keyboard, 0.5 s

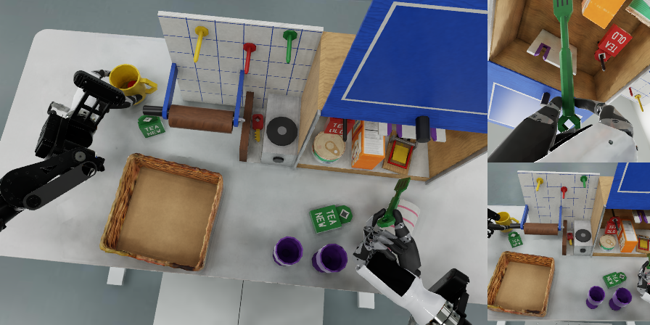R 244 594 122, 3 -26 96, -86 48 16, 11, tips -3 147 195, -4 162 211, -19 118 166, -41 124 160, -62 131 156. L -242 707 415, 61 56 56, -68 1 74, 63, tips 12 106 204, 12 185 213, 27 115 170, 49 119 164, 70 124 158. Camera 757, 1 95 32, 100 -1 0

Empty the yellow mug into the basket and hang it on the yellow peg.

R> x11 L> a4 r21 w1 x43
